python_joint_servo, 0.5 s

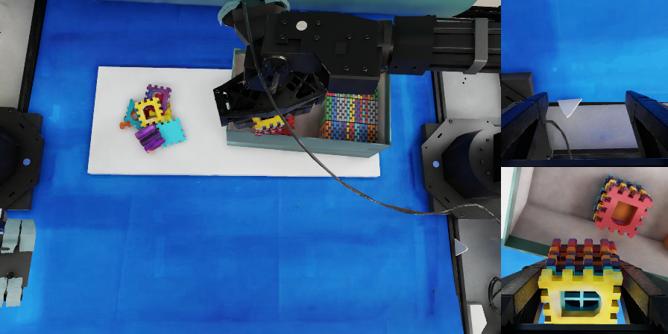R joints -8 17 -3 1 78 67, 56 -43 143, -2 -3 -100, 25 -97 3, 47. L joints -53 -26 48 1 67 -52, -160 347 129, -1 -2 -100, -100 2 1, 58. Camera -130 10 655, 20 -5 -98, 1 -100 6
right.servo_j([-0.145, 0.303, -0.057, 0.015, 1.361, 1.172])
right.gripper.move(0.047)
left.servo_j([-0.929, -0.454, 0.842, 0.010, 1.167, -0.911])
left.gripper.move(0.058)

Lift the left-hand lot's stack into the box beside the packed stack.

right.servo_j([-0.354, 0.208, 0.062, 0.013, 1.315, 1.275])
right.gripper.move(0.036)
